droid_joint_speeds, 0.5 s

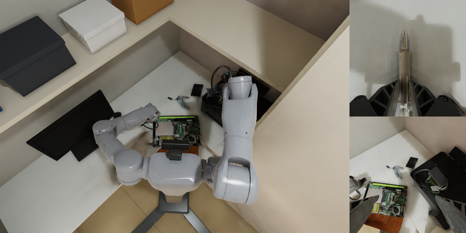R joints -68 95 82 -113 157 52 32, 354 -189 544, 56 10 -82, 18 -98 0, 82. L joints 28 -47 1 -91 -144 -19 76, 441 224 13, 21 27 -94, 80 -61 0, 13. Camera -196 -3 1317, 47 2 -88, 4 -100 0

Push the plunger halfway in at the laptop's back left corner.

[-0.11, -0.08, 0.11, -0.40, -0.03, -0.65, 0.07, 0.97, -0.05, 0.29, -0.20, -0.20, -0.29, 0.16, -0.06, 1.00]
